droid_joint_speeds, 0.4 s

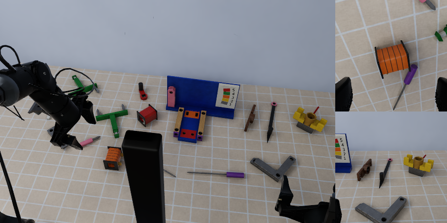R joints -2 -2 4 1 14 -1, 179 -298 173, 98 -1 -21, -1 -100 2, 100. L joints 2 82 -52 -20 57 -70, 270 233 138, 14 -26 -96, 97 -16 18, 70. Camera -191 -49 766, 67 10 -74, 15 -99 0

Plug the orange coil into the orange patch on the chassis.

[0.00, 0.00, 0.00, 0.00, 0.00, 0.00, 0.00, -0.11, 0.39, 0.11, -0.18, -0.32, -0.08, 0.30]
